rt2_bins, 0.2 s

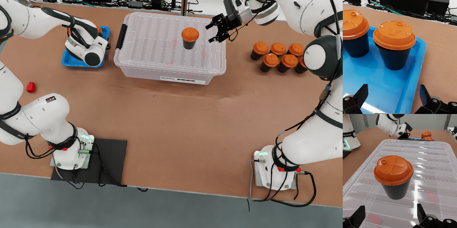R 580 -129 250, -16 80 -58, 98 19 0, 89. L 603 525 58, 74 29 -61, 37 -93 2, 89. Camera -202 -2 1038, 37 2 -93, 9 -100 1

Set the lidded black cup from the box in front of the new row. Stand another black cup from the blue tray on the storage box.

0 128 128 128 128 128 128 1 129 129 128 128 127 128 0
